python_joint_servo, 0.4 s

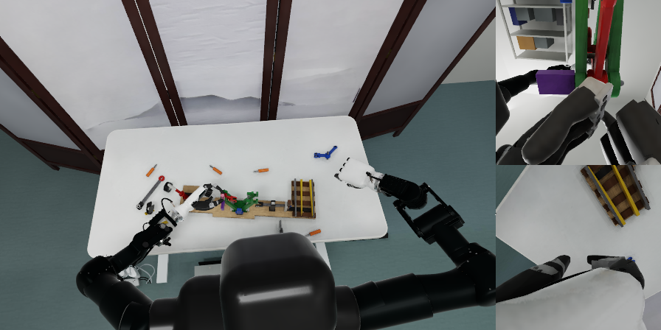R joints 98 -81 -24 97 -113 -1 27, 392 -348 219, 7 -3 -100, 69 72 3, 19, tips -18 142 184, -14 178 189, -25 143 149, -46 148 144, -68 151 138. L joints -36 35 -15 -76 40 3 -32, 394 79 153, -13 -96 26, 99 -13 0, 20, tips 44 121 189, 45 181 194, 49 130 149, 69 135 140, 89 138 130. Camera -7 12 1143, 47 -3 -88, -7 -100 0
right.servo_j([1.702, -1.417, -0.411, 1.696, -1.971, -0.013, 0.471])
right.gripper.move(0.019)
right.move_thumb(-0.018, 0.142, 0.184)
right.move_index(-0.014, 0.178, 0.189)
right.move_middle(-0.025, 0.143, 0.149)
right.move_ring(-0.046, 0.148, 0.144)
right.move_little(-0.068, 0.151, 0.138)
left.servo_j([-0.628, 0.610, -0.266, -1.325, 0.703, 0.053, -0.565])
left.gripper.move(0.020)
left.move_thumb(0.044, 0.121, 0.189)
left.move_index(0.045, 0.181, 0.194)
left.move_middle(0.049, 0.130, 0.149)
left.move_ring(0.069, 0.135, 0.140)
left.move_little(0.089, 0.138, 0.130)

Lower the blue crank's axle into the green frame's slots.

right.gripper.move(0.025)
right.move_thumb(-0.018, 0.143, 0.184)
left.servo_j([-0.625, 0.609, -0.274, -1.326, 0.704, 0.054, -0.571])
left.gripper.move(0.026)
left.move_thumb(0.045, 0.121, 0.189)
